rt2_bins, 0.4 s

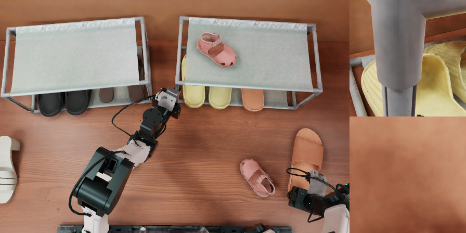R 130 -435 20, 15 0 -99, -28 -96 -4, 67. L 495 0 125, 87 -47 -14, -47 -88 0, 12. Camera 152 6 969, 28 0 -96, 1 -100 0

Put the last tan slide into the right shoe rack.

0 127 129 144 128 129 128 98 128 128 128 128 128 128 255
